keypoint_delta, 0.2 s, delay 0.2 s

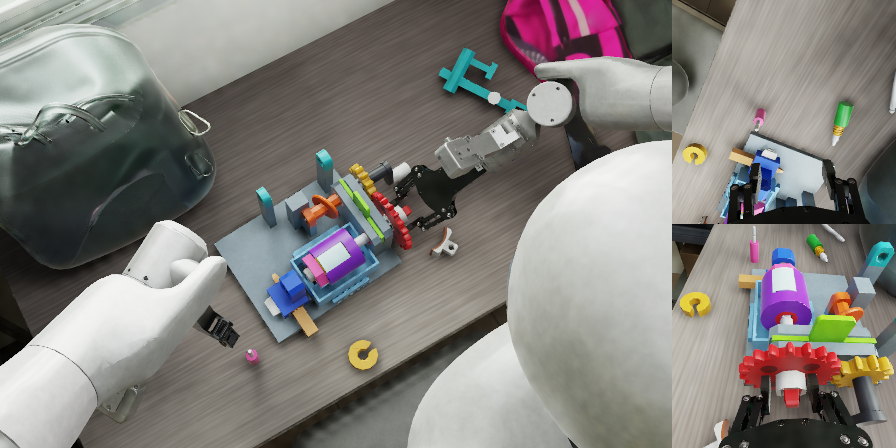R 99 1145 404, -76 49 -43, -56 -14 82, 35. L -168 1036 216, 1 100 -1, -88 1 48, 59. Camera 1220, 0 95 32, 100 0 0

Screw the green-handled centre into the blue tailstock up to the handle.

R524479515517521500503509498 L479512507528503467499496520
